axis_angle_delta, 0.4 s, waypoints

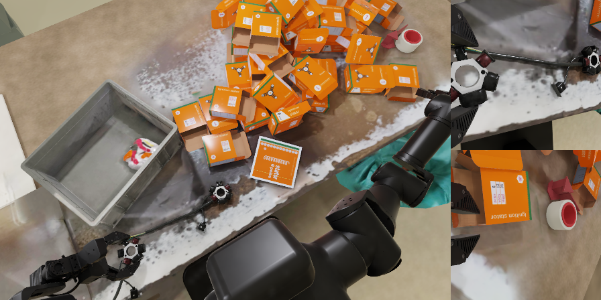R 219 -921 67, 49 -46 -74, -69 -73 -1, 29. L 267 280 65, -4 -52 -85, -100 5 1, 81. Camera 133 19 981, 28 -17 -94, -51 -86 0

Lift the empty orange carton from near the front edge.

right position: 1.4 -1.1 -3.9; rotation: -0.75 -0.66 0.00 0.6; gripper: 2.7
left position: 2.8 -0.3 10.3; rotation: -0.51 -0.13 0.85 21.4; gripper: 6.8
